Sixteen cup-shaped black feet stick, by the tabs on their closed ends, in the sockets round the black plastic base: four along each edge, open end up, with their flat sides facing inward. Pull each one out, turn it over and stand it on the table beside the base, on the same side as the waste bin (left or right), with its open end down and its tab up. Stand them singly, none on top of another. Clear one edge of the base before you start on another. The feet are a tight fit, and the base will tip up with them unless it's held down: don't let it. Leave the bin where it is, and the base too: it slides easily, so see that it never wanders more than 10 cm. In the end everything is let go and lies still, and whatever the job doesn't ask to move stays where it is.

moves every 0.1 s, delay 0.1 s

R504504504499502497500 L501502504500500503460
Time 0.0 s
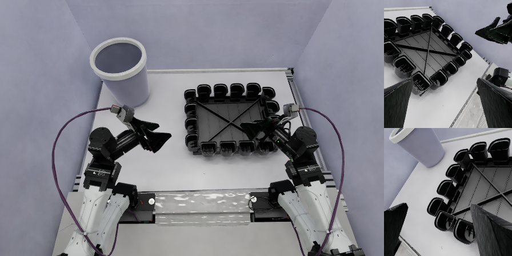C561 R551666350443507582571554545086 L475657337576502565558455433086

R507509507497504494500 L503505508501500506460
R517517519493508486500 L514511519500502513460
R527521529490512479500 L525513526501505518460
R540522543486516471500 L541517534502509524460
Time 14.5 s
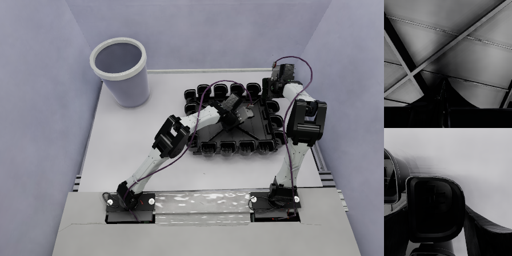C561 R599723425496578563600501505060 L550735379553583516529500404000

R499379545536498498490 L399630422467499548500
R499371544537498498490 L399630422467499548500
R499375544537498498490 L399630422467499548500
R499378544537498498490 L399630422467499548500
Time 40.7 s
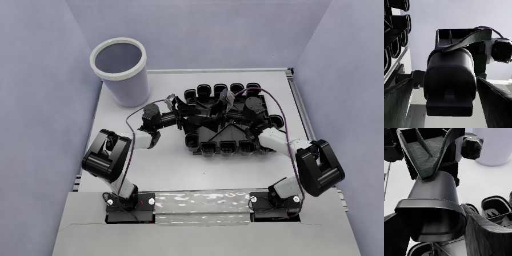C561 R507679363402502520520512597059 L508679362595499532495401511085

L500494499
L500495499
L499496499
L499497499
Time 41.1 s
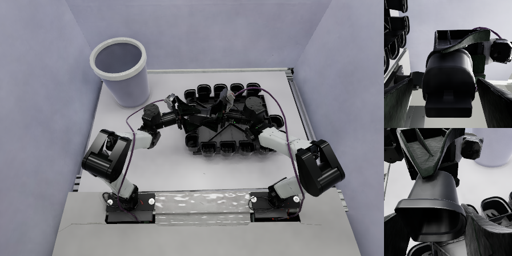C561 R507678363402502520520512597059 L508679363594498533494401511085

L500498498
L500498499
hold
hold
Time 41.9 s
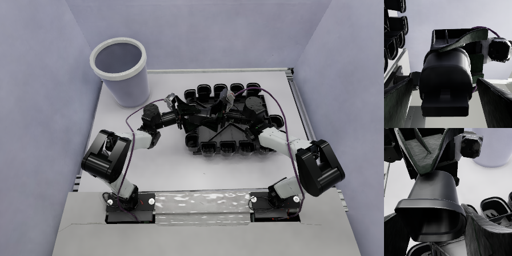C561 R507678363402502520520511597059 L508678362594497533493401510085

L500500500500501500460
L500502500500500501460
L500502500500500501460
L500502500500500501460
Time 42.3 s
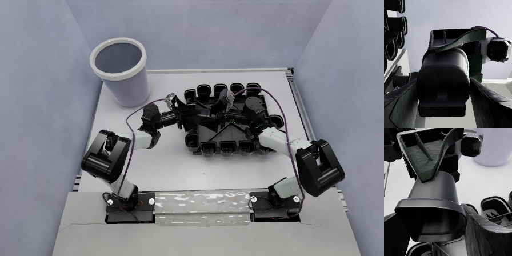C561 R507679363402502520520511597059 L508677362594496533493401509063

R500499499499500501528
R501499499499500501528
R502499498499500501526 L498502500500501500490
R502500497499499500500 L496501499
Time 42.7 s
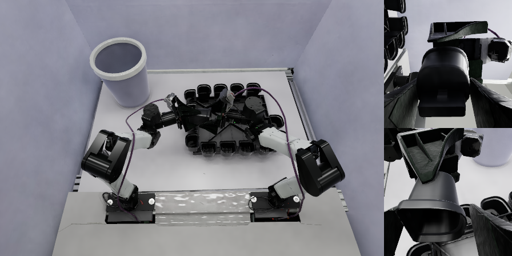C561 R507679363402502520520511597084 L508678363594497533493401510063

R512499493500498500500 L485501499502503500490
R522498488500496500500 L474502498502505500490
R544507484497498499500 L453512507502502501490
R564517480494502497500 L438522513502499503490
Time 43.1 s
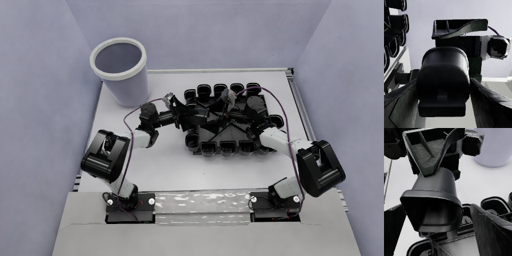C561 R510678362402501518518510598085 L503678363595497531494401509063

R576532480488509493500 L433534514500490508490
R578540481483514491500 L436546512498483513490
R574543487480519488500 L449546502497479519490
R571546491477522487500 L457537496498476523490
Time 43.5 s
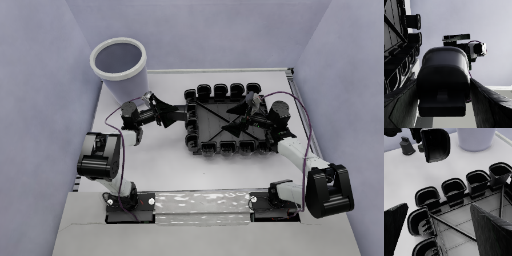C561 R533680362406506532533513594085 L483684370589502545499400506063

R570547499474526485500 L462531493499474529490
R570546505471529485500 L462536494497472533490
R572538515471532483500 L460546494491471537490
R573534522470534481500 L457554493486470540490
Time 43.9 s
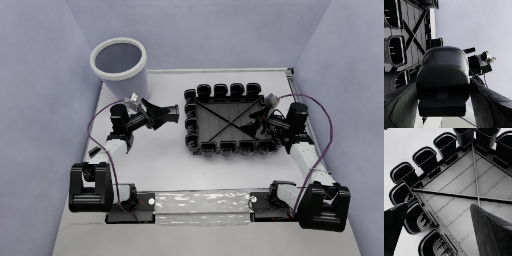C561 R553688364418523552557522579085 L474683369576514563519402499063

R572535528466535480500 L454553490483471543490
R571536530464535480500 L452544488483472545490
R565531533463532481500 L452535485482477547490
R561526534464531482500 L450531482480479548490
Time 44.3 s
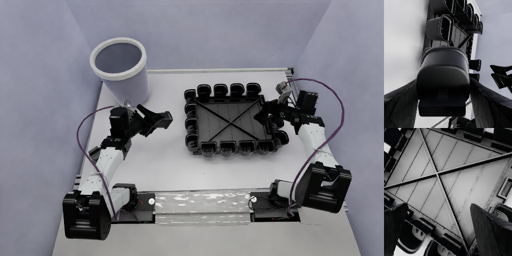C561 R574693377444550566583526550085 L463691366547542578551415515063

R548519532469525485500 L448531477475483549490
R537515527473521489500 L446531472471485549490
R523512514480515493500 L444531469467490547490
R511509505485510496500 L442530466465494545490
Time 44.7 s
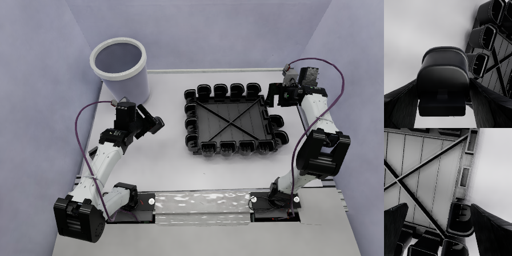C561 R590696394471574561596520521085 L454693362513566574577446534063

R502509494489506498500 L439529462468498538490
R498507491492503499500 L438526459471502531490
R498506491494502500500 L434528450479503521490
R498506492495502501500 L431528444486503514490
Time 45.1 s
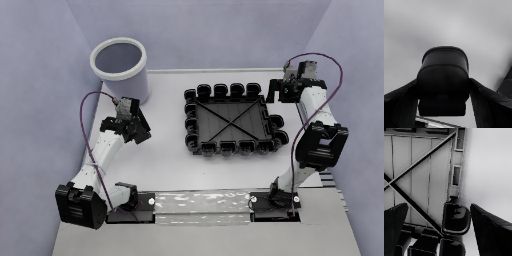C561 R593697397479580556598517513085 L438699353484584552588489545063

R498505493495501501500 L435534440492503509490
R498505494496501501500 L444540439494505506490
R498505495496501501500 L459552451495504504490
R498504496 L468561464496502502490
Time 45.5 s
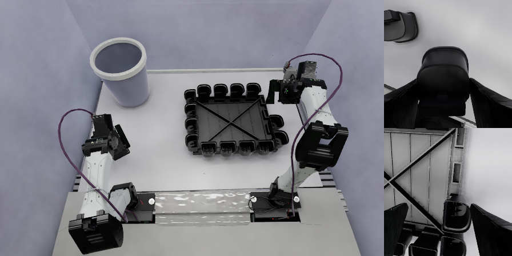C561 R593697396479581555598517511085 L417705336472584547586500551063

R498503498 L484560479496503500490
R499501499 L495553489496503498490
L500536498498504498490
L502526500499503498490
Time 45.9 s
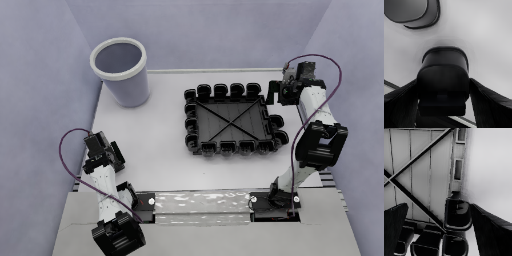C561 R593698395479582553598518510085 L411720326471586543586503552063

L502518501
L501515499
L502514498498499498490
L502514496497499498490
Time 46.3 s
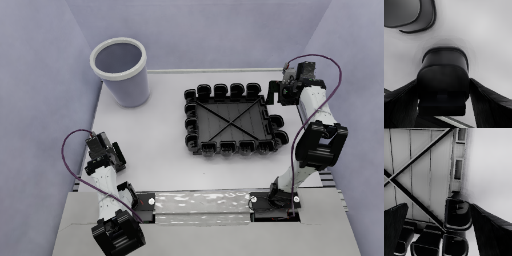C561 R593698395479582553598518510085 L411722327472585545587503549063

L503514495497499497490
L503515495497499497490
L503513495497499497490
L502508497
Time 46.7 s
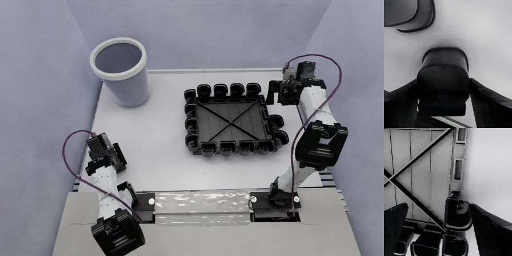C561 R593698395479582553598518510085 L411725327472586544587503549063

hold
hold
hold
hold
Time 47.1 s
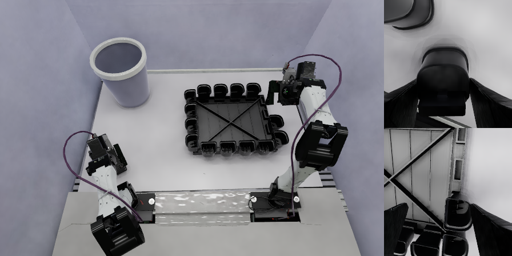C561 R593698395479582553598518510085 L411726326473586543587503549063

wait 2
L500505499
L500510499
L500508500499500500519
L500503501500500500519
R502503495496501498500 L500497500499500500518
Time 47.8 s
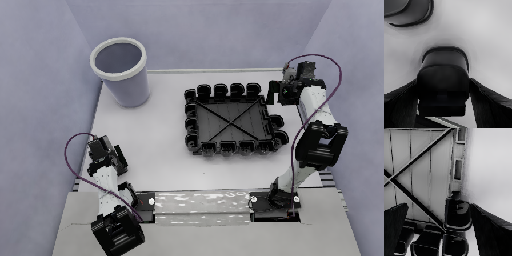C561 R593698395479582553598518510085 L411728326474587542587502550071

R503506490491502496500 L503496496498500499500
R508513481483503492500 L505484491497500498500
R512521472475503489500 L508472487496500498500
R516530463470502487500 L516456496498503497500
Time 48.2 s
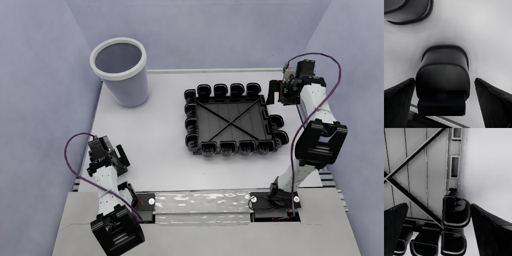C561 R594699394483586548599515507085 L412728325475588540587502550080

R521535457467501486500 L523444506503506496500
R519533458471500488500 L543450518503515493500
R516527463476499490500 L559460524501520490500
R510517472484498493500 L573471527499525488460
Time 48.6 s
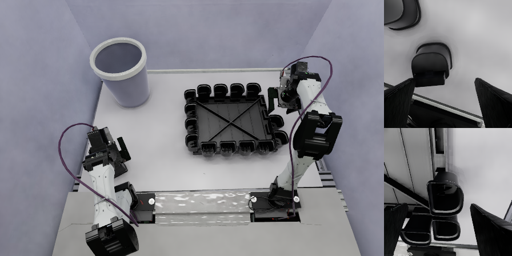C561 R599708387493597525600506502085 L419713330481586548591497541080

R506509480489498495500 L577475529498525488460
R504505485493498497500 L578477530499523488460
R502505487494498498500 L579475532501522488460
R501504488494498498500 L581475535503521488463
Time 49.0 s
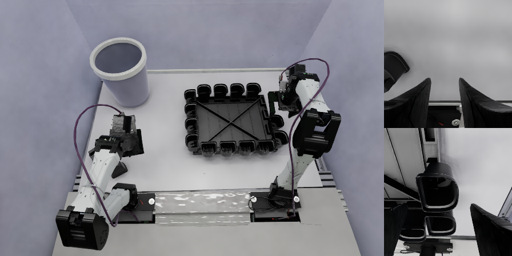C561 R601710384497598518600502503085 L443708339506589545599488511028

R501504488494499498500 L583474537505521488481
R500504488494499499500 L585476537506520488500
R500504490495499499500 L586479536505519488500
R499504493497499500500 L587482535505518489500
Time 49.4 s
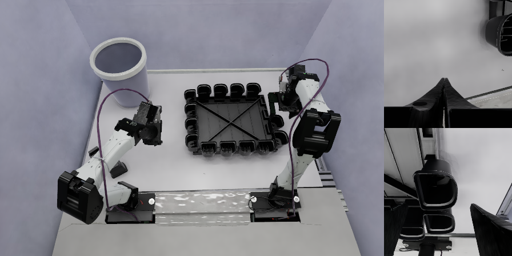C561 R601710382498599516600501503085 L467705348524588541597479488000

R499503496 L588483534504517489500
R499503497 L589486532504515490500
R499503497 L589487530504513491500
R499503497 L589492527504510493500
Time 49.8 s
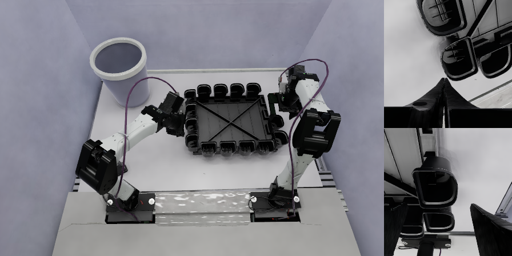C561 R601711382499599514600501504085 L492705358537586535592472471000

R499502498 L588495526503507494500
L587500524503504495500
L585503523503501497500
L582509522503499498500
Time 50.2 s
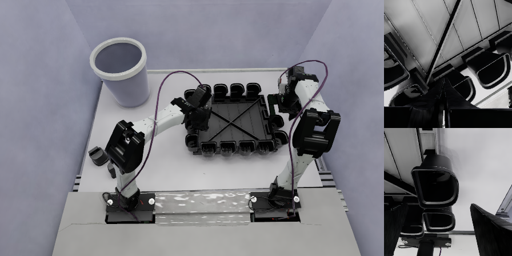C561 R601711381498599513600501504085 L519708366544584531587468463000

R500499501 L581513520503499498500
R500499501 L572523518503498499500
R500498502 L565531516503499499500
R500498502 L544534511503498500500
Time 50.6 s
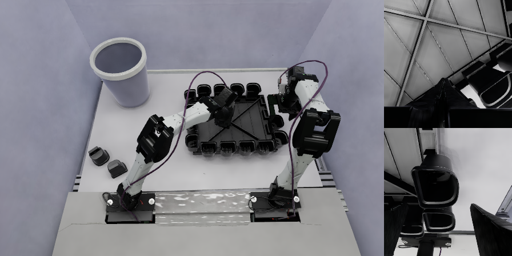C561 R601712380498599512600501504085 L545716373548582531585465461000

R500498502 L529533508502499501500
R500498502 L514519505503499501500
R500498502 L511504507504499499500
R500498502 L511492507505499498500
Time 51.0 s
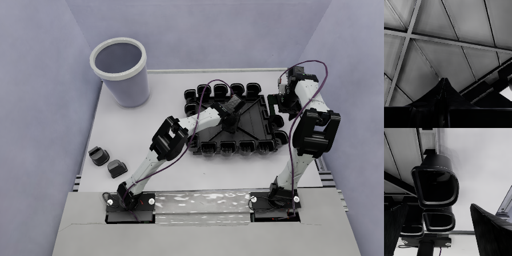C561 R601712380498599512600501504085 L552730373545585529587467462000

R500498502 L510487507505499497500
R500498502 L509488506505499498500
R500498502 L508489505505499498500
R500498502 L508490505504499499500
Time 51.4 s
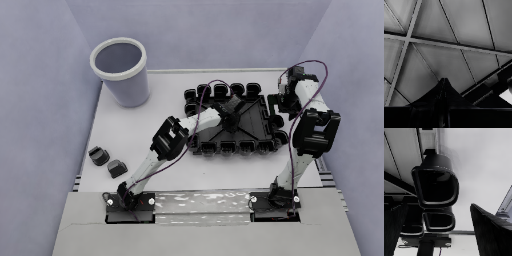C561 R601712380498599512600501504085 L552730374545584530586467462000

R500498501 L507490504504500499500
R500498501 L507491503504500499500
R500499501 L504495500
R501499501 L501499498
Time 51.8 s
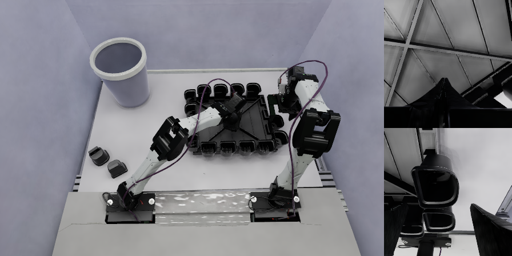C561 R601712380498599512600501504085 L554728376546582533586467462000

R501499501
R500499501
R500499501
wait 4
R499508501 L500507501
R497516502 L500514502
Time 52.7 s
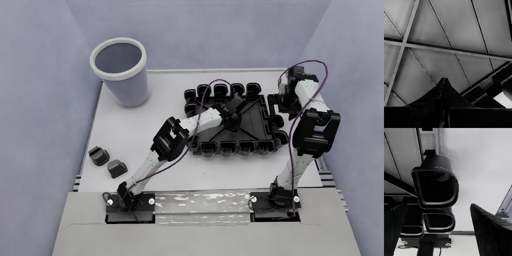C561 R601712381498599513600501504085 L554728375546582533586467461000

R497524501 L500520501
R496530499 L498526500
R497531499 L495531497497500503500
R498531500 L494532496497500504500
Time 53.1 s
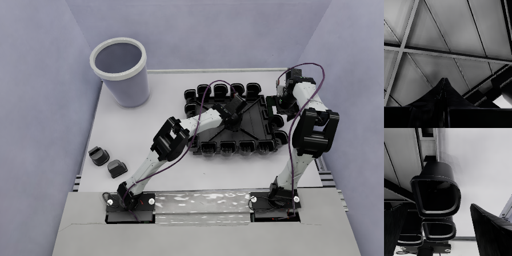C561 R601715382499599514600501505085 L556728376548581535586466461000

R499525500 L492532494496500505500
R499520498 L490532493496500506500
R499516498497501500500 L488531492495500507500
R498515495496501501500 L487531491495500507500
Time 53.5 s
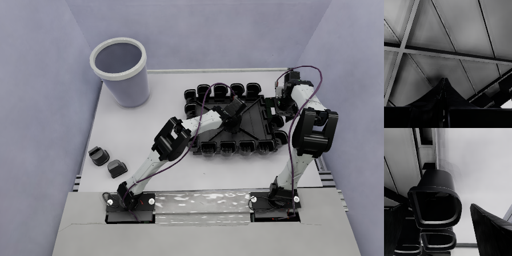C561 R601719383499599517600500505085 L555733375546582534586467461000

R498514493495501501460 L485533490495500508500
R498514492494501501460 L482535489494500509500
R498512493495501501460 L481537488494500511500
R499511493495501501460 L477543486492500513500
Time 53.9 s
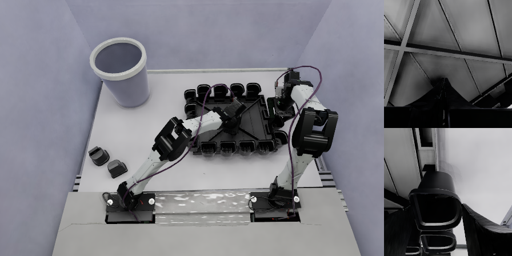C561 R601720383499598517600500505061 L554735375545583533587468462000

R499511493495501501460 L454573471486500524500
R499510493495501501460 L430602457479500535500
R498505496497501501490 L408622442474501544500
R498499498498501501490 L387641429469501553500
R498492500500501501490 L388639429469501553500
R498485502502501501490 L390634430470501552500
R498477503504501501490 L391631431470501551500
R498470504505501500490 L391631431470501551500
R498462503505501500490 L390631431470501551500
R498453503505501500490 L391631431470501551500
R498454504506501500490 L391631431470501551500
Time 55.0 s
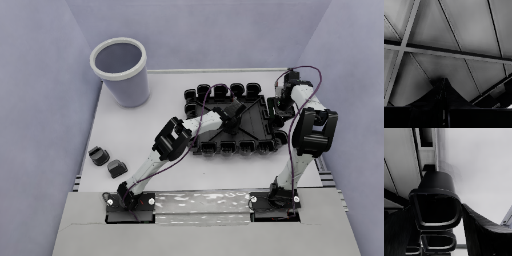C561 R601719383499599517600500505061 L554735375545583533587468462000

R498457504506501500490 L391631431470501551500
R498464503506501501490 L391631431470501551500
R498471502506500501490 L391631431470501551500
R498477499504500501490 L391631431470501551500
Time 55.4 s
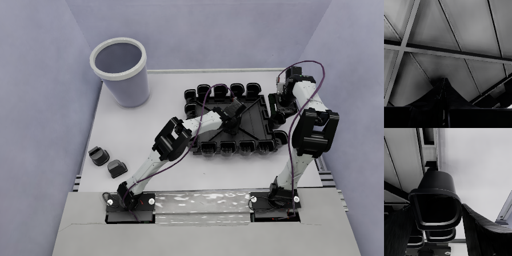C561 R601713384500598518600500504061 L554735375545583533587468462000

R498479500504500501490 L391631431470501551500
R499480501505500500490 L391631431470501551500
R500485502504500500490 L391631431470501551500
R500494501 L391631431470501551500
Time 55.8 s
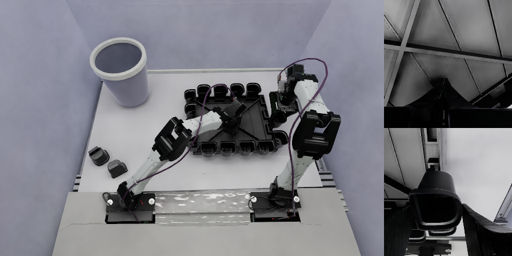C561 R600709384499598521600500505061 L554735375545583533587468462000

L391631431470501551500
R501505500 L391631431470501551500
R501505500 L391631431470501551500
R501505500 L391631431470501551500
R500505500 L391631431470501551500
R500505500 L391631431470501551500
R500505500 L391631431470501551500
R500505500 L391631431470501551500
R501505500 L391631431470501551500
R501504500 L391631431470501551500
R501504500 L391631431470501551500
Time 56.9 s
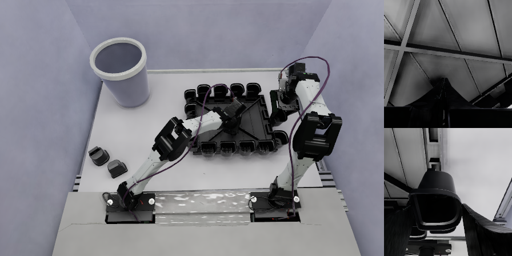C561 R600707384499597522600500505061 L554735375545583533587468462000

R500502500 L391631431470501551500
L391631431470501551500
L391631431470501551500
L391631431470501551500
R500498501 L413611445476501542500
R499495501501500501490 L434591459481501532500
R492487508509501504490 L454568471487500523500
R484478514517501506490 L472549483491500515500
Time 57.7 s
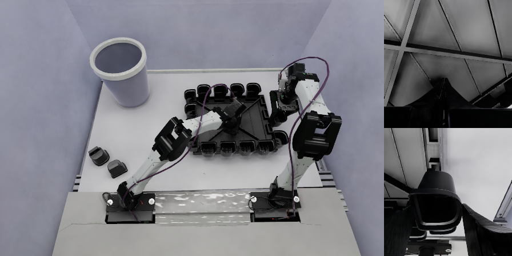C561 R600708384498598522600501505061 L554735375545583533587468462000

R469470515526500510490 L486521490496500507500
R459462512533499513490 L499491499500500499500
R447456512537497516490 L498477498498499496500
R442454516539495519490 L497463497497498493500
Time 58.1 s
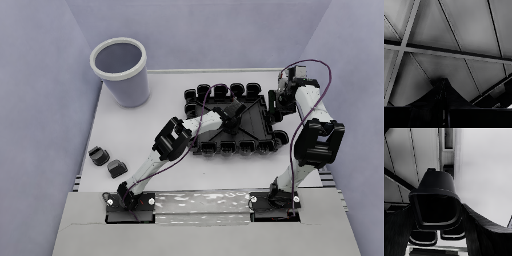C561 R593704384491592537600508504061 L554735375545583533587468462000

R441456518538493521490 L487444499491494484500
R441459518537492522490 L476426503486490476500
R441459517535490522490 L463417509482486469540
R440455516535488522490 L459415516480484465540
